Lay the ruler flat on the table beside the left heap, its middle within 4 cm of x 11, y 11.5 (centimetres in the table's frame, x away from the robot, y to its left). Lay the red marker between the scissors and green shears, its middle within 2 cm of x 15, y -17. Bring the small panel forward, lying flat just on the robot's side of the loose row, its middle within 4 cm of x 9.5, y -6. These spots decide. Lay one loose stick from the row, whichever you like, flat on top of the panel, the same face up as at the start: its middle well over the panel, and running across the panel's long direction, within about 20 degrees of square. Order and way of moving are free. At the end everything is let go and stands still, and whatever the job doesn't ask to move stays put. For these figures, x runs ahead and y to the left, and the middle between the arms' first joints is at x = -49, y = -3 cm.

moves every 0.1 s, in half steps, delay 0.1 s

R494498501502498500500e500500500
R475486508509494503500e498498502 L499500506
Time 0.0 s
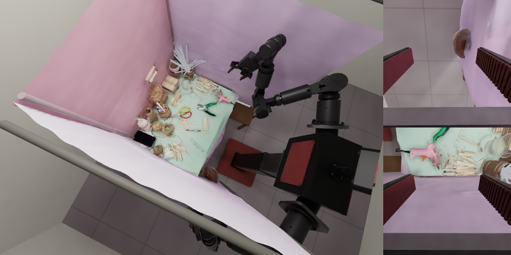C579 R572728383475596510412473538088e600708333 L508764173500600498541502591087e532736134

R451476512517486503500e498500502 L499500506
R425466510525476504500e498500502 L501500504
R401458502529470505500e498500502 L501498504
R378454487533464507500e499502504 L499498504
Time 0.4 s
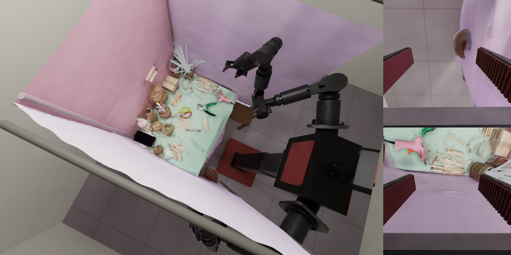C579 R560723385470593519408466522087e600708333 L508764173500600498541502591087e532736134

R361452466537458506500e498502502
R348458435539452506500e498502500
R342470402537446506500e498504500
R345488369535444503500e498502498
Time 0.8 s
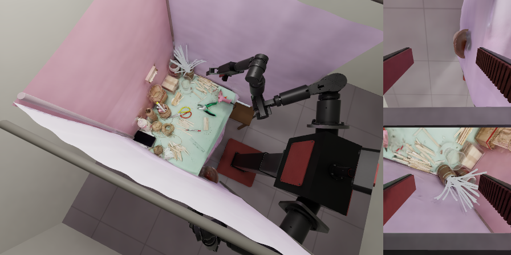C579 R530715375458585531409461482087e600709333 L508764173500600498541502591087e532736134

R357512341533442501500e497502496
R375542315530440499500e499506496
R401572297526440496500e499506494
R430602292523444490500e499504492
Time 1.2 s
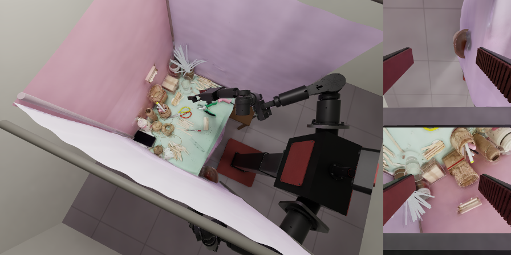C579 R501720340444578528427470438087e600710332 L508764173500600498541502591087e532736134

R462628300520448487500e500504490
R491648315518450485500e502508488
R516660337514456484500e502510489
R537666362511464482500e502508489
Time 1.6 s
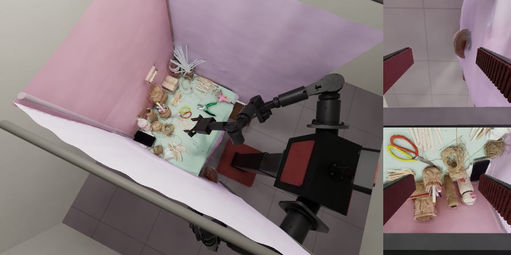C579 R495749299443581516454486412087e600712330 L508764173500600498541502591087e532736134

R549660389509470482500e502506488
R557650414509474482500e504508487
R557634438508480485500e504506489
R552614457506484487500e503506491
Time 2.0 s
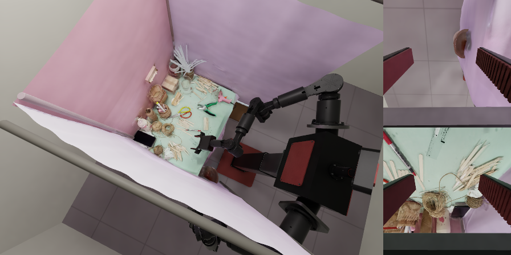C579 R506782276452587510472496404087e601714328 L508764173500600498541502591087e532736134

R543588475504488489500e503504493
R530562487503494493500e501502496
R515534495e499500496
R502510500e500498498
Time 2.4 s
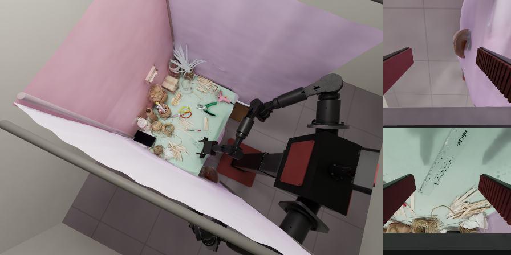C579 R514799270458590509479500402087e602715326 L508764173500600498541502591087e532736134

R496500503
R496498503
R496496503
R494496503
R494496503
R498498502
R498498502
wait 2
R500502500502498500467
R500504502502498500467
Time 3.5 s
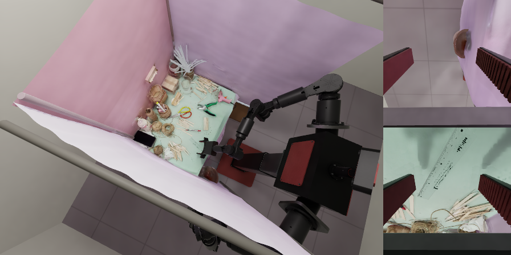C579 R515801270458590509479500402084e602715326 L508764173500600498541502591087e532736134

R498504502500500500474
R498502502500500500493
R500502502500500500506
R500504502
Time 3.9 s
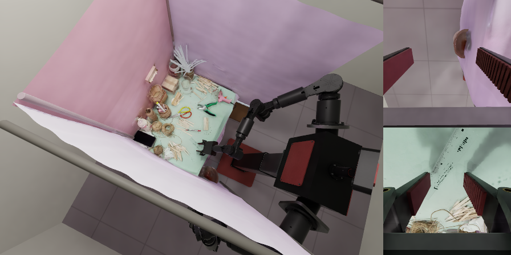C579 R515801270458590509479500402051e602715326 L508764173500600498541502591087e532736134

R498506502
R498504502
hold
R500504502
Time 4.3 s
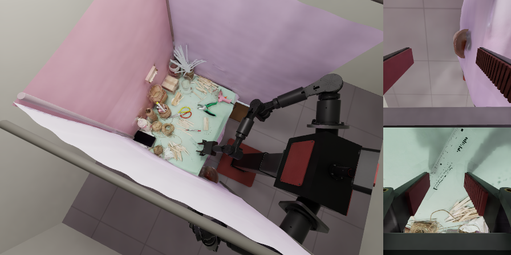C579 R515802270458590509479500402052e602715326 L508764173500600498541502591087e532736134

R500504502
R500504500
R500506500
R500504502
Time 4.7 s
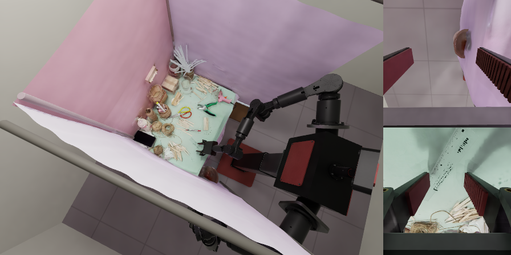C579 R515802270458590509479500402052e602716326 L508764173500600498541502591087e532736134

R500504502
R500504500
R500504500
R500504500
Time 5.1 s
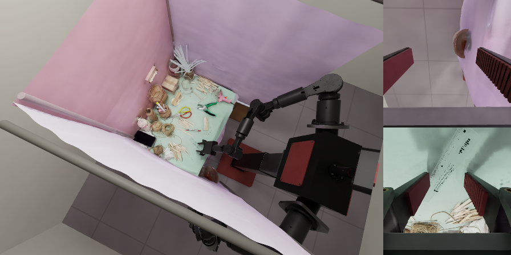C579 R515803271458590509479500402052e602716326 L508764173500600498541502591087e532736134

R500506500
R500504502
R500504502
R498504500
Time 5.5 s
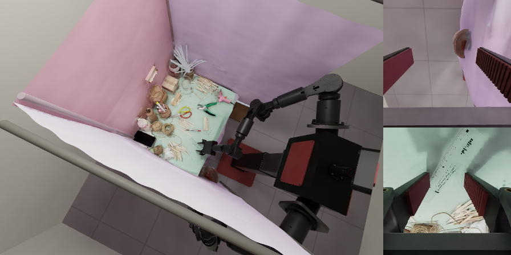C579 R515804271458590509479500402052e602716327 L508764173500600498541502591087e532736134

R500504500
R500504500
R500504500
hold
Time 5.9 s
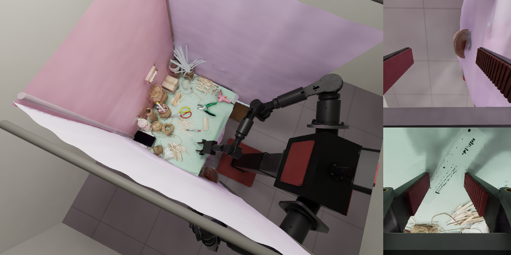C579 R514805272458590509479500402052e603716326 L508764173500600498541502591087e532736134

R500504500
R500506500e507508493
R500504500e507508495
R500500500
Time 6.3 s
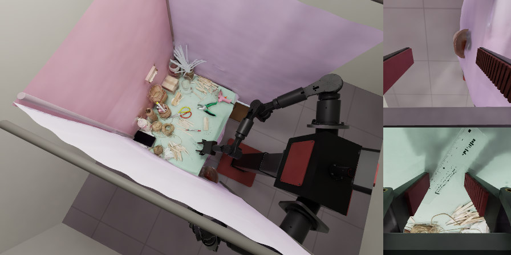C579 R514805271457590510479501402053e603717326 L508764173500600498541502591087e532736134

hold
hold
hold
R505500505500506500500
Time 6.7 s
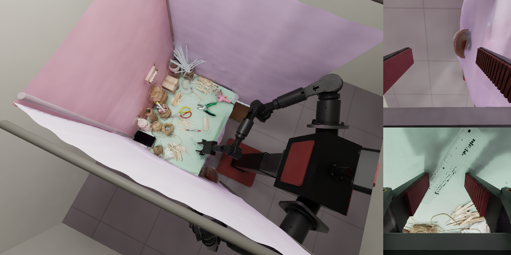C579 R514805271457590510480501402054e603718326 L508764173500600498541502591087e532736134

R512498510500512500500
R512498512500512500500
R509500509500510500493
R509500509500510500493
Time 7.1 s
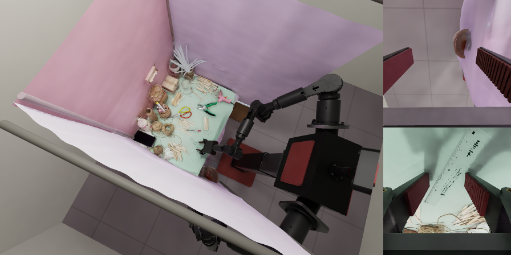C579 R516805273458590512472500404053e604718326 L508764173500600498541502591087e532736134

R509500509500510500495
R509500507500508500500
R509500507502508498500
R507500507502506498500
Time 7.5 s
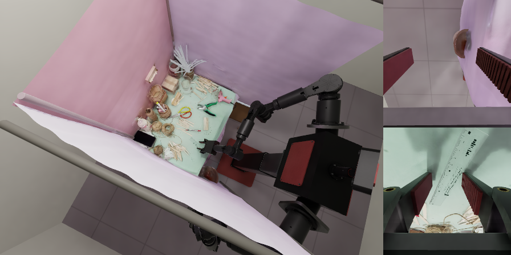C579 R517805275459590515466500406045e604719325 L508764173500600498541502591087e532736134

R507500507500506500500
R507500507500506500500
R505502505500504500500
R505500503500504500500
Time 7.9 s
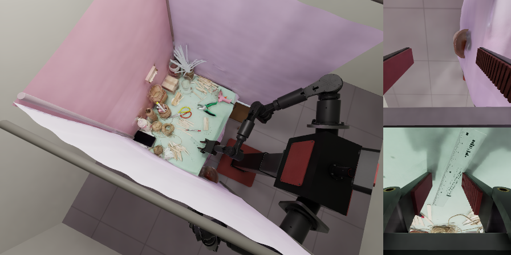C579 R519805276460590517462500408045e604719324 L508764173500600498541502591087e532736134

R505500505
R503500506500504500493
R503500504500504500493
R505500503500504500494
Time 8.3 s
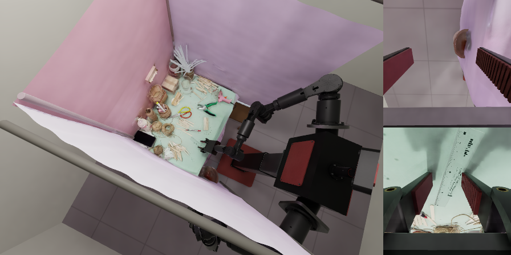C579 R520805276460590518459500409042e605719324 L508764173500600498541502591087e532736134

R505502503
R505502503502504500500
R505502505
R505502505500504498500
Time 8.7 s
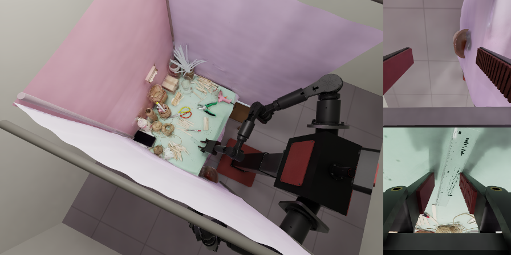C579 R520804277460590519457500410038e605719324 L508764173500600498541502591087e532736134

R505500505
R507500505500504500500
R505502505500506500500
hold
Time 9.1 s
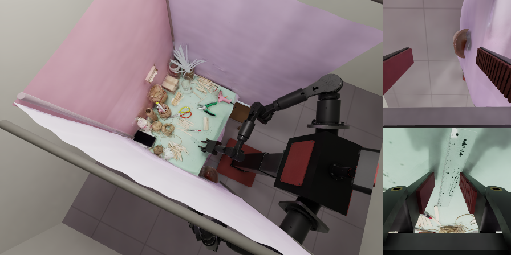C579 R521804277461590520454499411038e605720323 L508764173500600498541502591087e532736134

hold
hold
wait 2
R500500498
R499500496502504498500
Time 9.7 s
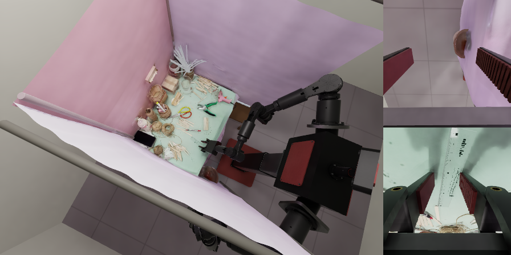C579 R521804277461590520454500411038e605719323 L508764173500600498541502591087e532736134

R499500496
R497498496500504498500
R497500496
R498498498500502500492
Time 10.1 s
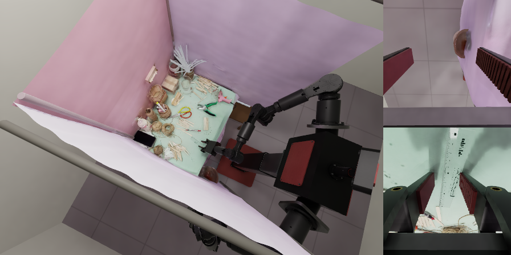C579 R521805277463590522451501413038e605717320 L508764173500600498541502591087e532736134

R500498500500500500492
R500496500500500500495
R500492500e493488505
R500494500500500500496e493488505
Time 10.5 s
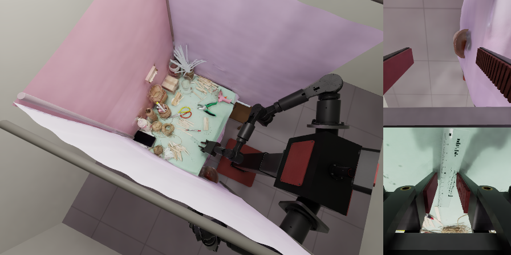C579 R521804276463591521450500413029e604717319 L508764173500600498541502591087e532736134

R498496502
hold
R500500500
R500502500
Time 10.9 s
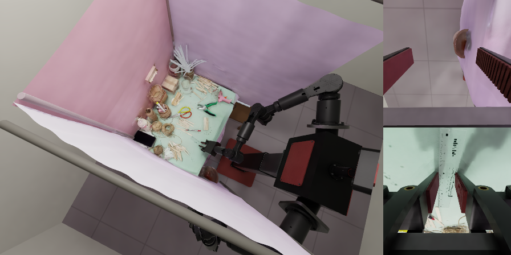C579 R521804276464591521450500413025e604716320 L508764173500600498541502591087e532736134

R500504500
R500506500
R500506500
hold
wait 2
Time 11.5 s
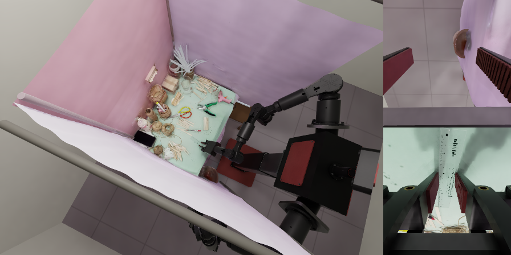C579 R521804276464591522450500413025e604716320 L508764173500600498541502591087e532736134

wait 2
R500502500500500500491
R500502500500500500491
R500502500500500500492
R500502500500500500493
R500488500500500500493
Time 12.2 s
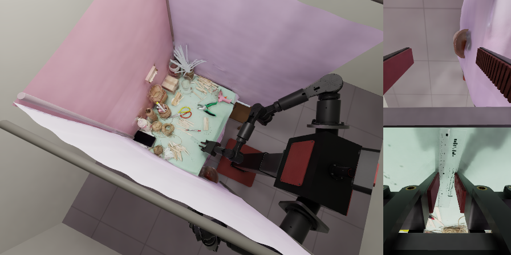C579 R521804276463590522450500413022e604716320 L508764173500600498541502591087e532736134

R500478502
R488466500494496503500
R477458496489492506500
R484476499494496503506
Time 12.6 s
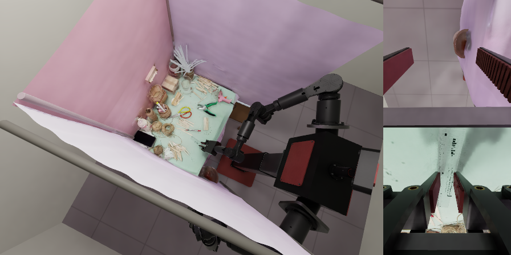C579 R520800276462591518452498412020e603716322 L508764173500600498541502591087e532736134

R494494501
hold
hold
hold
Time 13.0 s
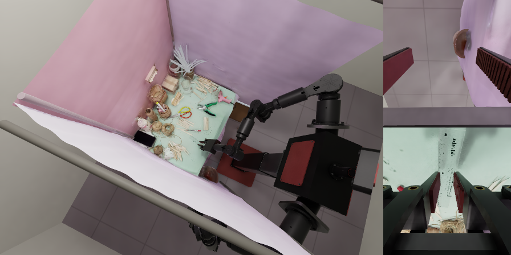C579 R518798278461591518452496412020e602715325 L508764173500600498541502591087e532736134

R489504496498496500500e498496502
R463512486494492501500e491480495
R434516482492490503500e484460486
R414508483491490506500e480448479
R416498493491494508500e483450480
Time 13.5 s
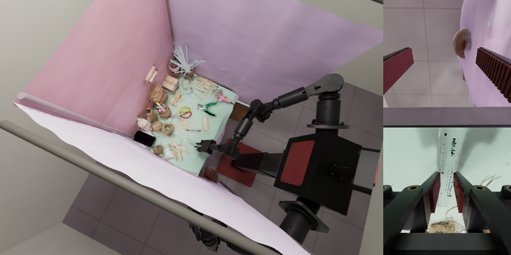C579 R509801274460591510458492410020e600711324 L508764173500600498541502591087e532736134

R440494504493498507500e490466487
R474494500e495486497
R494498503
hold
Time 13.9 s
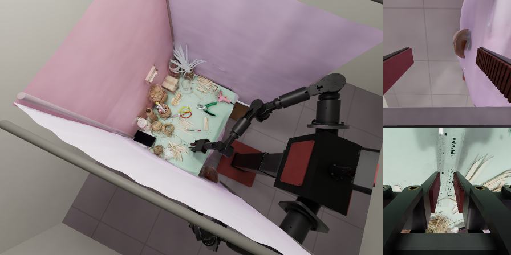C579 R500801272456590505461486409020e598705322 L508764173500600498541502591087e532736134

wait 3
R498510500
R500520500
R502518500
R500512500
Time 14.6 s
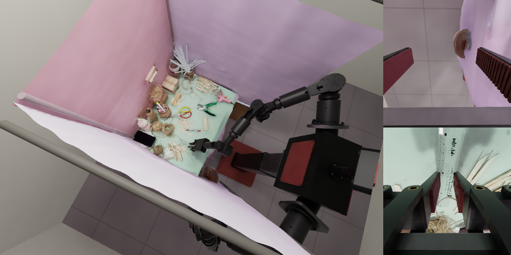C579 R498802273456589506460486409020e598705321 L508764173500600498541502591087e532736134

R500508500e506510487
R500506500e506510489
R502504498500500500519
R500502498500500500519
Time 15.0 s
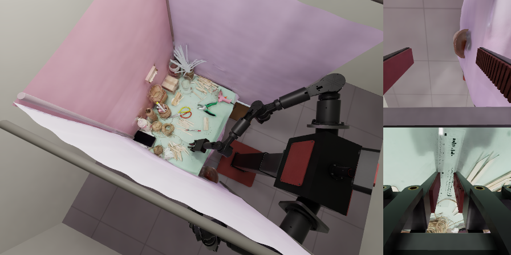C579 R498803273455589506461486409022e599706320 L508764173500600498541502591087e532736134

R500500500500500500515
hold
hold
hold
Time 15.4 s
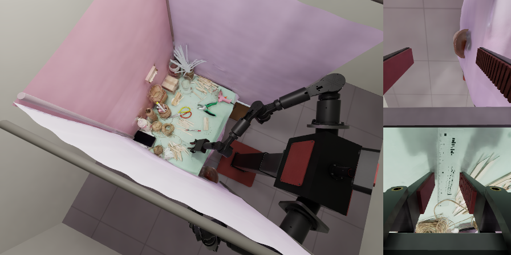C579 R498803273455589506461486409038e599706320 L508764173500600498541502591087e532736134

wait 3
R500488500
R500476500
R503450520503490495493
R509428541507478491493
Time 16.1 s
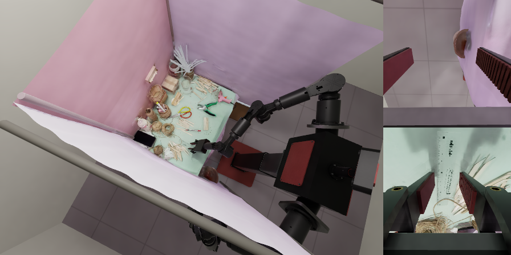C579 R500801273457590505463487408037e599706322 L508764173500600498541502591087e532736134

R503452530503488495494
R498486511
hold
hold
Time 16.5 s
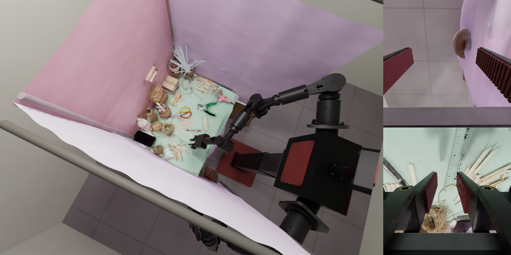C579 R499792279458591505469491405030e596704330 L508764173500600498541502591087e532736134

hold
R502502512500496498500e500504512
R507510541503488493500e500512540
R516520576507478491500e503520570
R519520604509474491500e509526594
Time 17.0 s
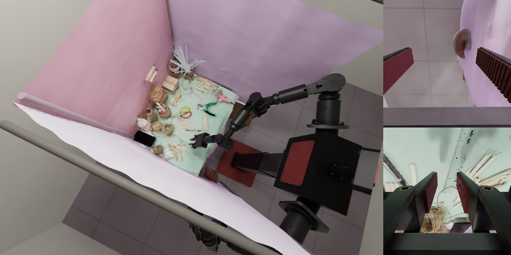C579 R501793282460592503477493403030e597705334 L508764173500600498541502591087e532736134

R522518610508472489500e513524595
R520512600507476491500e515518583
R515506567503486495500e513510557
R507502529e506504525
